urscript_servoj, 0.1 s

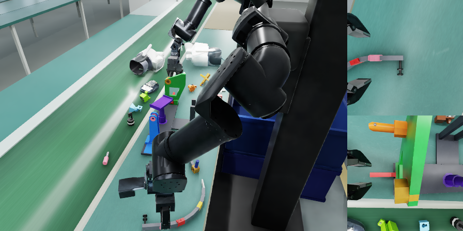R joints 79 -129 -33 -99 -39 11 30, 390 -277 94, -3 26 -96, 99 11 0, 32. L joints -34 94 -80 -96 118 37 20, 205 535 68, 2 2 -100, 35 -94 -1, 80. Camera 52 989 788, 21 -79 -57, -97 -26 0
servoj([1.3802, -2.2526, -0.5794, -1.7280, -0.6870, 0.1904, 0.5257]) # right
rq_move(179) # right
servoj([-0.5972, 1.6426, -1.3995, -1.6724, 2.0681, 0.6525, 0.3484]) # left
rq_move(64) # left

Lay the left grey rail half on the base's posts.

rq_move(178) # right
servoj([-0.5948, 1.6333, -1.4023, -1.6658, 2.0659, 0.6468, 0.3475]) # left
rq_move(161) # left
